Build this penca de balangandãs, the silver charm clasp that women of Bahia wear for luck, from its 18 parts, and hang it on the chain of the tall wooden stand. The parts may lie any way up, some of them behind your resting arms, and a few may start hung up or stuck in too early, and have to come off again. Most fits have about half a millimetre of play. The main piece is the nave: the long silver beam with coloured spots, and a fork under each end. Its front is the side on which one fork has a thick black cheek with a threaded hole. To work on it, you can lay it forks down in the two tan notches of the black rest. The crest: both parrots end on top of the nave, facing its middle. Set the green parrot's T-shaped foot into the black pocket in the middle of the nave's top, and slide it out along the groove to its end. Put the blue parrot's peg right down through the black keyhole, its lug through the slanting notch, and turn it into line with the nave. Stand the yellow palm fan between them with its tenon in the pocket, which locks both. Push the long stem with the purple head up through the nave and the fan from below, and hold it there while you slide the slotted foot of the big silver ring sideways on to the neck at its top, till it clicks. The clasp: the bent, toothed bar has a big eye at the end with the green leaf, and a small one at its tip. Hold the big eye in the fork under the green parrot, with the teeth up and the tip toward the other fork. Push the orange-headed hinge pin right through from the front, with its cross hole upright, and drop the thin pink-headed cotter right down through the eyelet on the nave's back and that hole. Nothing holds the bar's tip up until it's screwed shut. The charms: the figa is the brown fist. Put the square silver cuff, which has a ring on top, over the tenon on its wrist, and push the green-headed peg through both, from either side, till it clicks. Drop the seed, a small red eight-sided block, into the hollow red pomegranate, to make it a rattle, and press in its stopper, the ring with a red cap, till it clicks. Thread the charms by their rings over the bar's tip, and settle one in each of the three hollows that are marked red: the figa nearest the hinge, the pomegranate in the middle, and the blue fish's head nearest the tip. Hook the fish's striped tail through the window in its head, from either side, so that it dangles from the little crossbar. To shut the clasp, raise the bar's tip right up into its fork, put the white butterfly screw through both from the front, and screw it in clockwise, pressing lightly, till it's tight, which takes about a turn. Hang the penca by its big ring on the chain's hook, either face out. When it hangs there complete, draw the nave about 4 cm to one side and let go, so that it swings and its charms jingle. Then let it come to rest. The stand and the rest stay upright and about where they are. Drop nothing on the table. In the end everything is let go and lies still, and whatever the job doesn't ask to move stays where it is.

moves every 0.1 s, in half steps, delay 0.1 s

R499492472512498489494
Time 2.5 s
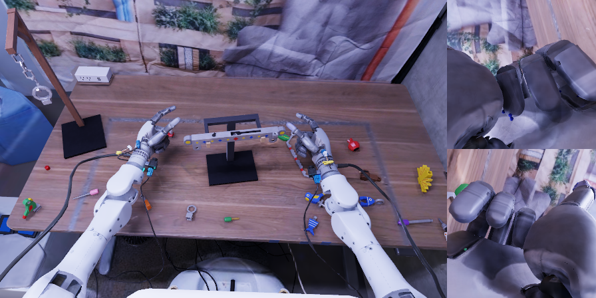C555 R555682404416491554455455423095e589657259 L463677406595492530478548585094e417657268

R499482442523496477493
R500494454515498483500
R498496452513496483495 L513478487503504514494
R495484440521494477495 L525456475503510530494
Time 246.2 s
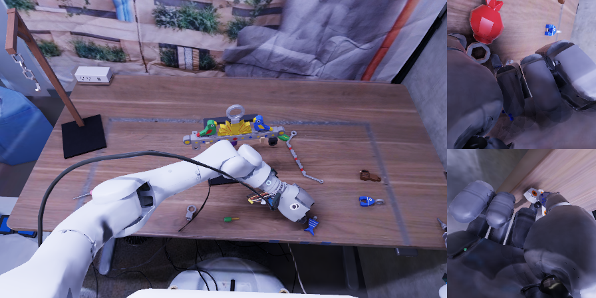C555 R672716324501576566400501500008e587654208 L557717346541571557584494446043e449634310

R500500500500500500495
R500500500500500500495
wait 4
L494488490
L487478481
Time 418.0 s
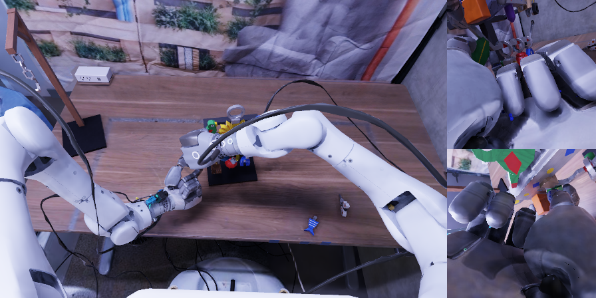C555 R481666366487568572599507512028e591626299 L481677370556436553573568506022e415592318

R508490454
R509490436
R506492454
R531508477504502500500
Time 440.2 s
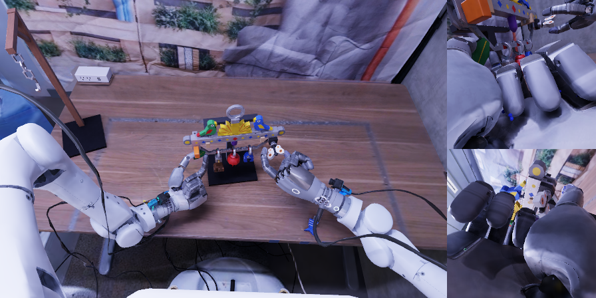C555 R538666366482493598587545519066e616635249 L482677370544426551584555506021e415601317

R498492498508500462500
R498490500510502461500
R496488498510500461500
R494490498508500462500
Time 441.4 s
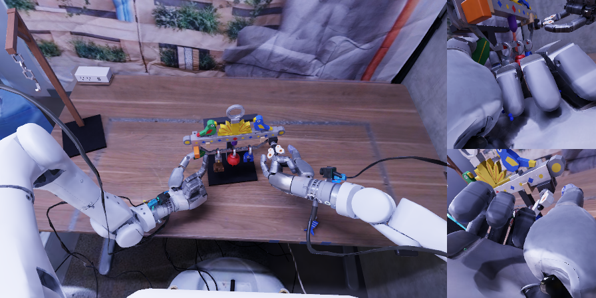C555 R537665365478493597591462517066e626611249 L482677370544426551584555506021e415601317

R490490498510502463500
R490492498510500463500
R488492497508500464500
R488494497508500464500
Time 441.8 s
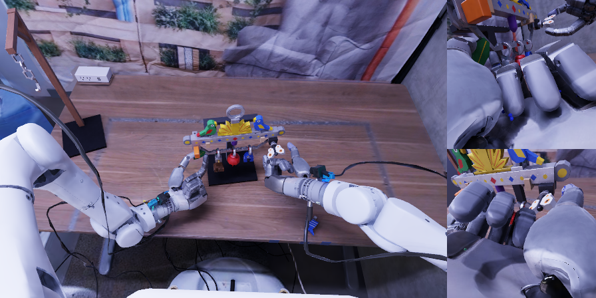C555 R537665365478493597576437513066e625615252 L482677370544426551584555506021e415601317

R484494497508500466500
R486496497508498464500
R494496498510500456500e482394639
R502498498512500445500e463396658
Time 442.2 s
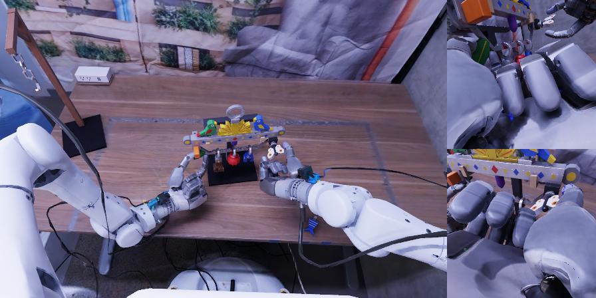C555 R534665365477493597564424510066e624612263 L482677370544426551584555506021e415601317

R506496494515500435500e444404671
R514498491513498443487e450410640
R522496491510498454487e463418602
R528496495509498468481e477432563
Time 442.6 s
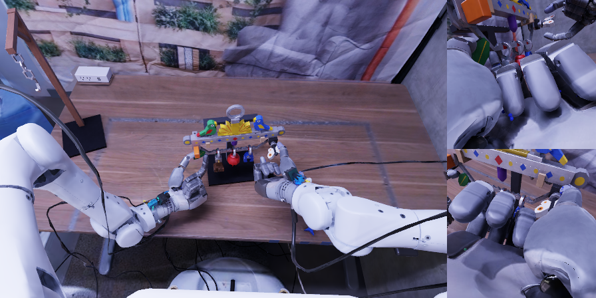C555 R533666364477494597549413506058e619605279 L482677370544426551584555506021e415601317

R514496501505496486488
R506502504500498498483
R506504506500500500489
R506500506e496484508
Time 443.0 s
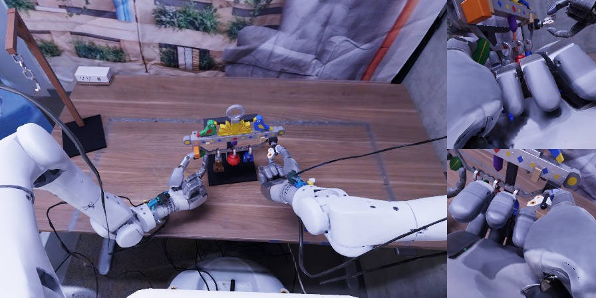C555 R535666364475494597540408505031e617597286 L482677370544426551584555506021e415601317

R504500502e494486510
R500496504
hold
hold
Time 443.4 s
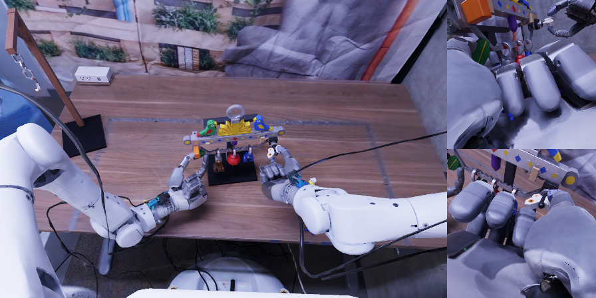C555 R536666364475494597540408505028e617595287 L482677370544426551584555506021e415601317

R502500504500500500490
R504502504500500500490
R506502506500500498488
R506504506500500498493e493476514
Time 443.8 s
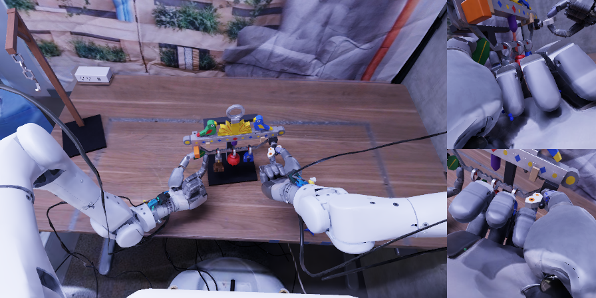C555 R536666365475494597540408505016e617594287 L482677370544426551584555506021e415601317

R502500504502500500488e493478514
R502498504502500500491
R502496502500500500494
R502496504500502500495
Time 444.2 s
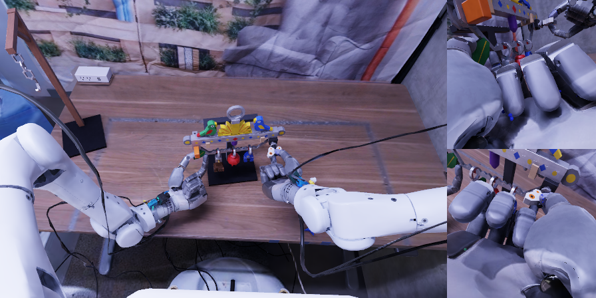C555 R536667365475494597540408505008e616592288 L482677370544426551584555506021e415601317

R502496504502502500495
R502496504501500516495
R502496506497500532495
R502498506496500540495
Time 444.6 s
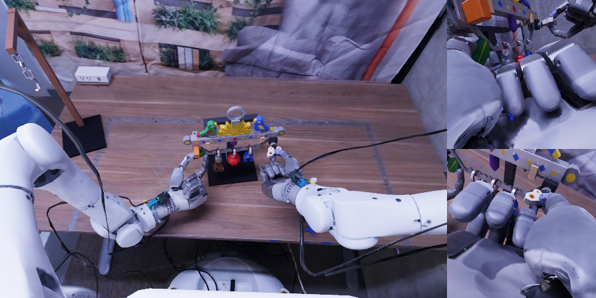C555 R536667365475493597546412506008e618592284 L482677370544426551584555506021e415601317

R502498506496502540495e527490441
R504498504496502540495e522490449
R504498504496500538495
R504498504496500540495
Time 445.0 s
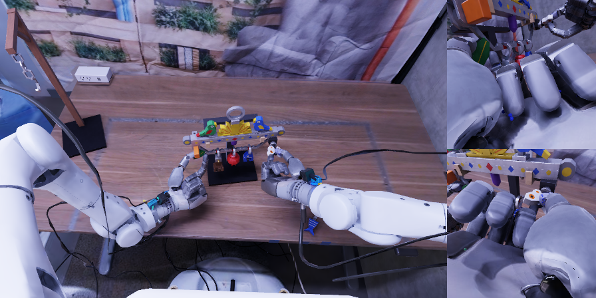C555 R536667366478490597569428509008e624591272 L482677370544426551584555507021e415601317

R502498504496502540495
R504498502496502540495
R502498502496500540495
R502500504494500540495e498504504
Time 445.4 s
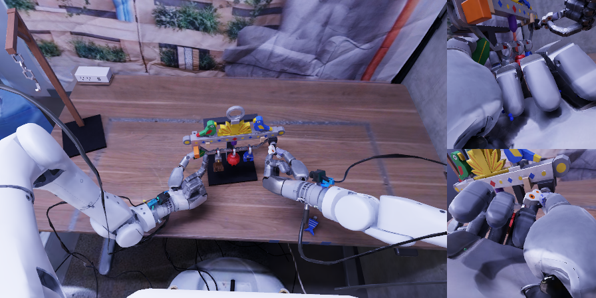C555 R536667366481488597586451511008e626593266 L482677370544426551584555507021e415601317

R502500504494502540495e495506516
R502500504496500540495
R502500504496500540495
R500500504496502540495
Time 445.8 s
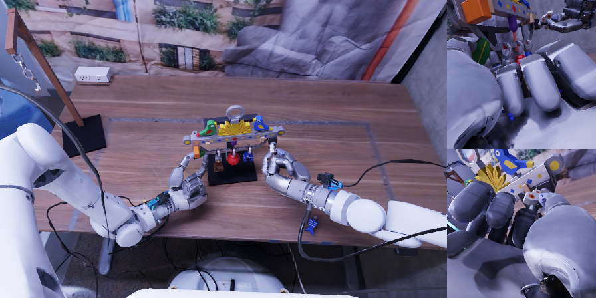C555 R536667366484486598597478513008e625596268 L482677370544426551584555506021e415601317

R500500504494502540495
R500502504494500540495
R500502504496500540495
R498502504496500542495
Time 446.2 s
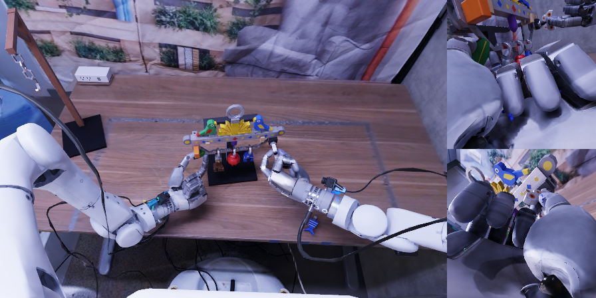C555 R536667366488486598599506513008e623602273 L482677370544426551584555506021e415601317

R498502504494500542495
R498502504494500540495
R498502504494502540496
R498502502496502540496
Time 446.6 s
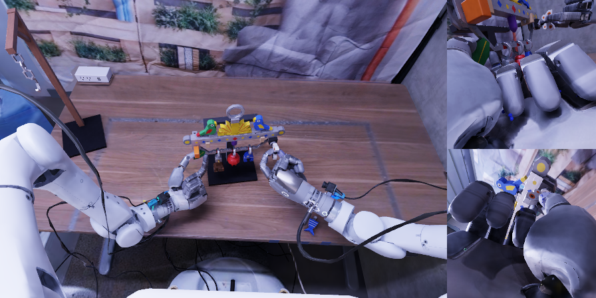C555 R536667366492487599593535512007e617612278 L482677370544426551584555506021e415601317

R498502504496500540496
R498502504494500540496
R498502502494500542496e475576471
R496502500496500542496e480584447
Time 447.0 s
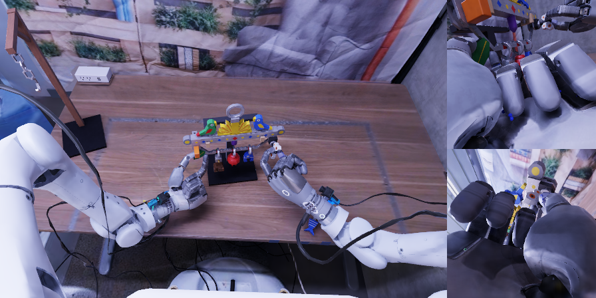C555 R536667367495489599580559511007e611624281 L482677370544426551584555506021e415601317

R498502498496502542496
R498500498494502542496
R498500498494502542496
R498500498495502526496
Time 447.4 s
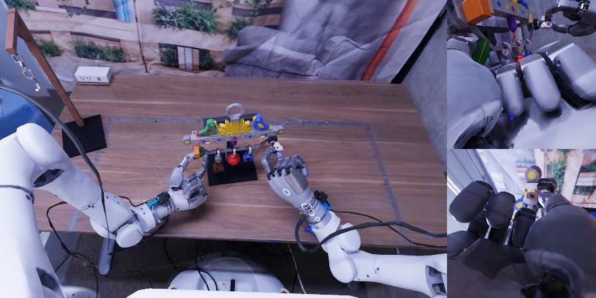C555 R536667367498491600560580509007e606637273 L482677370544426551584555506021e415601317

R498500500498502510496e493518482
R498502500e499510488
hold
hold
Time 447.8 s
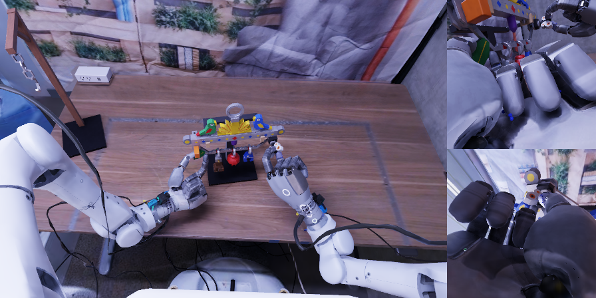C555 R536667367499492600554584507007e604641270 L482677370544426551584555506021e415601317

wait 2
R498500500498500500516
R498500500498500500516
R498500500500498500511
hold
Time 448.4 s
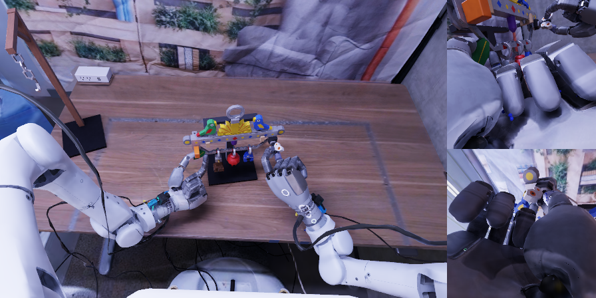C555 R536667366499492600553584507017e604641270 L482677370544426551584555506021e415601317

R506500504
hold
hold
R506498498499500484521
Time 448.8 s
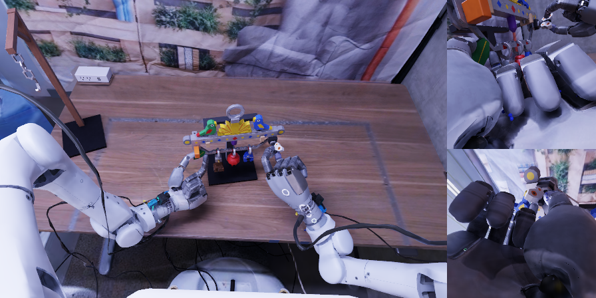C555 R536667367499492600553584508018e605640271 L482677370544426551584555506021e415601317

R510496496501500468521
R514492499502500460531
R512492501502500458523e551448476
R510490504502500460520e551450466
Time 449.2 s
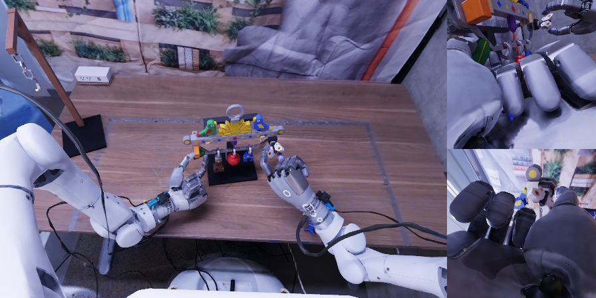C555 R537667366496492600571570508052e611632271 L482677370544426551584555506021e415601317

R514484507502502462510
R506484506502500462505
R500482504502498462500
R498484502502498462500
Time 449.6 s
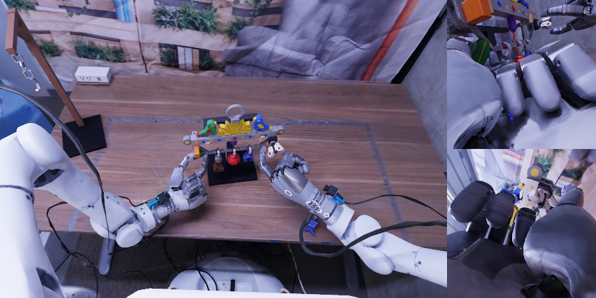C555 R538667366494493600588547508066e620621266 L482677370544426551584555506021e415601317

R498482502504498462500
R496482502504500462500
R496484502502500460500
R494482500502498462500
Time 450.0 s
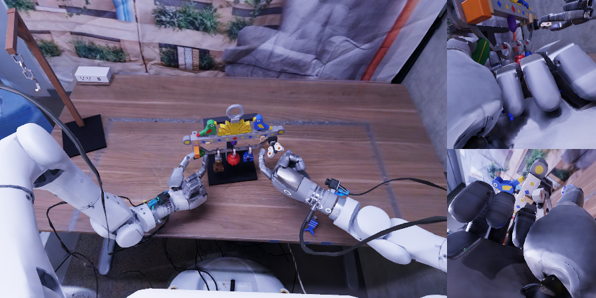C555 R538666366492494600597523509066e624611262 L482677370544426551584555506021e415601317

R494480500504498462500
R492484500504498462500
R492484500502498462500
R492484500502498462500
